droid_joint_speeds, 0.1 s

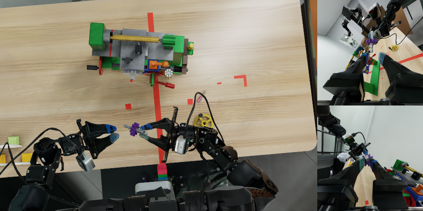R joints 2 32 -41 94 -5 27 47, 204 45 290, 18 93 31, 91 -28 31, 12. L joints 7 -68 25 92 12 -9 -69, 209 123 274, 19 -98 -2, -64 -10 -76, 25. Camera 175 0 1470, 8 -1 -100, -9 -100 0

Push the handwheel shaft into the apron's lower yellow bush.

[0.00, 0.01, -0.01, -0.01, -0.02, -0.06, 0.02, 1.00, -0.01, 0.00, 0.00, -0.01, 0.01, 0.00, 0.00, 0.72]
